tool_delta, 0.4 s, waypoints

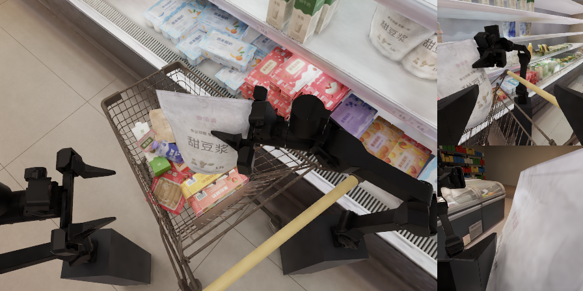R 2 583 335, -96 13 24, 24 -4 97, 40. L -199 557 169, 99 1 13, 13 5 -99, 82. Camera 1206, 0 90 44, 100 0 0

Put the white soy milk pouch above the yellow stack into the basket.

R527375506535515496460 L499500502500498499499
